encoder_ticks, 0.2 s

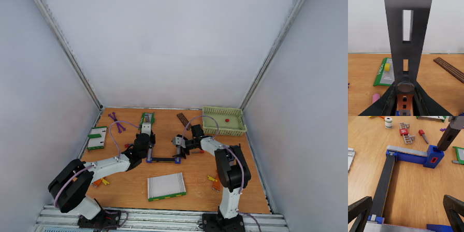R joints 17 112 67 -19 -55 -70, 354 -50 83, 0 86 -52, 98 9 15, 91. L joints -38 95 49 28 -36 -10, 424 99 189, 97 -2 -25, -2 -100 -1, 18. Camera -51 -64 895, 63 2 -77, 3 -100 0
2246,3328,2816,1831,1427,1255,91,1616,3132,2610,2369,1644,1929,18

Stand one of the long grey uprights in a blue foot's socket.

2246,3328,2816,1831,1427,1255,92,1611,3127,2606,2365,1635,1924,0
